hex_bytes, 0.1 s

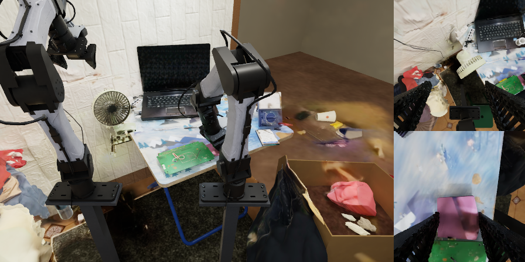R 80 609 746, 27 95 13, 49 -2 -87, 70. L -385 308 797, 0 88 47, 100 0 -1, 94. Camera 625, 0 59 81, 100 0 0

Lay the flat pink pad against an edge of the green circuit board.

8008008007F57FB7FE4C3800800800800800800000
